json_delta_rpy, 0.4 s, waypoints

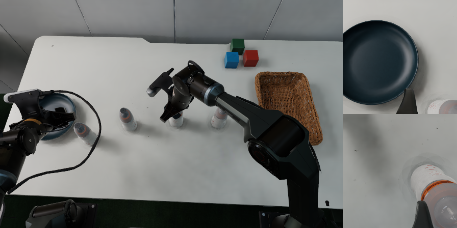R 349 14 123, 10 14 -98, 79 -61 -1, 43. L 271 374 219, 63 16 -76, 23 -97 0, 61. Camera -4 1 858, 41 4 -91, 4 -100 -2

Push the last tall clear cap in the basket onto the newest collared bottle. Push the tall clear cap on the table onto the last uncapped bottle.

{"right": {"position": {"x": -5.1, "y": -4.8, "z": -32.3}, "rotation": {"roll": -1.2, "pitch": 1.1, "yaw": 0.0}, "grip": 0.31}, "left": {"position": {"x": 0.0, "y": 0.0, "z": -0.1}, "rotation": {"roll": 0.1, "pitch": 0.0, "yaw": 0.0}, "grip": 0.63}}
